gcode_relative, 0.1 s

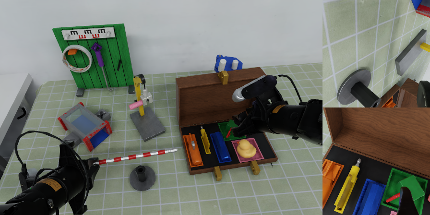R 386 -154 126, 65 27 -71, 45 -89 8, 38. L 269 211 118, 74 -22 -63, 66 10 75, 10. Camera 18 34 588, 66 3 -75, -1 -100 -5

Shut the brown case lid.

T1 G91 G1 X5.8 Y3.7 Z10.7 A-0.2 B0.5 C-1.9 S37.7
T2 G91 G1 X-6.1 Y-8.2 Z-11.5 A-0.5 B1.1 C-0.6 S0.0
